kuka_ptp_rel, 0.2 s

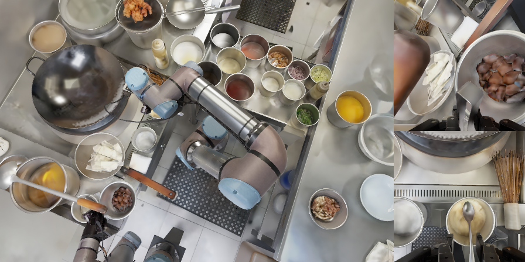R joints 68 -123 131 -101 -94 159, 293 -305 240, 0 -8 -100, 0 -100 8, 34. L joints 75 -79 159 -206 -123 -75, 347 206 113, 35 -66 -67, -62 37 -69, 22. Camera -41 1 1338, 9 -23 -97, -93 -38 0

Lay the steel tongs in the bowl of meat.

R: GRIP(33.8)
L: PTP_REL {A1 0.24, A2 -0.27, A3 -0.07, A4 0.40, A5 -0.15, A6 0.22}
L: GRIP(0.0)
